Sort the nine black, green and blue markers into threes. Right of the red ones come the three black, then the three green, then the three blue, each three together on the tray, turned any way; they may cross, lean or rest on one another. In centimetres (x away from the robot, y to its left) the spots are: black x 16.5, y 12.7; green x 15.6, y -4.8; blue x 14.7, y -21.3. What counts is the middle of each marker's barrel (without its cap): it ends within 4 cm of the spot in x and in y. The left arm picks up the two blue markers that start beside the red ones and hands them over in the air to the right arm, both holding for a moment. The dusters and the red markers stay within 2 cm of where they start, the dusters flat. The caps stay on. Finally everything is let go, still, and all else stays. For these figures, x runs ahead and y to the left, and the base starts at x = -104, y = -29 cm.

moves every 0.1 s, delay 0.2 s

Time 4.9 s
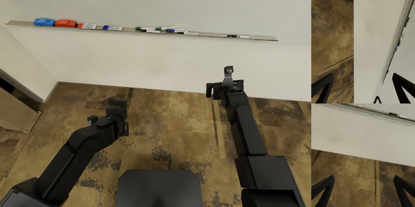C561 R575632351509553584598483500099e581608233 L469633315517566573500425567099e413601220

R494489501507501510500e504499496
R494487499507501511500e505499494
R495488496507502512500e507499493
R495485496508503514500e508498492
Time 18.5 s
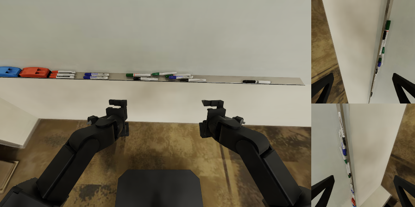C561 R549631314484565574499575434099e597600215 L470631316518566573501426567099e412599222

B521503498
B521503498
B520503498
B520503499
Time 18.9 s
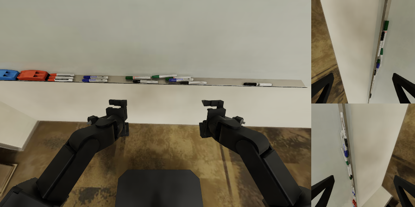C560 R550627314483565574499575434099e598596215 L470628315517566573500426567099e413595221

B520503499
B520503498
B520504498
B520504498
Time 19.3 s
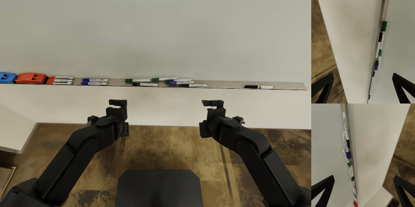C560 R549631316483565574500575434099e598600217 L469632316517566573500426567099e413599221

B520504498
B521503498
B521503498
B521503499
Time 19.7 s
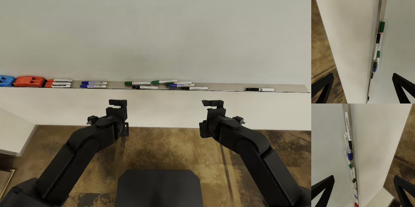C560 R550630314483565574500575434099e599599215 L470631315517566573500426567099e414598221

B521503498
B520503498
B520503498
B520503498
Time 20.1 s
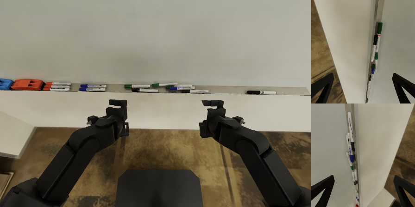C560 R550629314484565574499575434099e597598215 L470629315517566573501426567099e413597222

B520504499
B520504499
B521504498
B521503498
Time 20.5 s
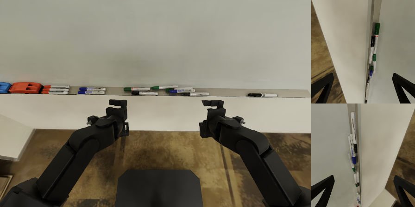C560 R548632317483565574500575434099e597601218 L469633318517566573500426567099e412600224

B521503498
B520503498
B520503498
B520503499
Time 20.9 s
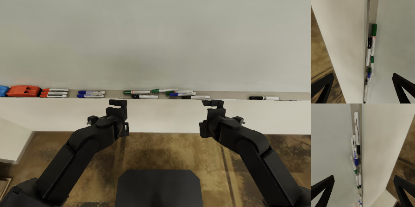C560 R547631316483565574500575434099e596600217 L467631317517566573500426567099e411599222

B520503499
B520503498
B521503498
B521504498
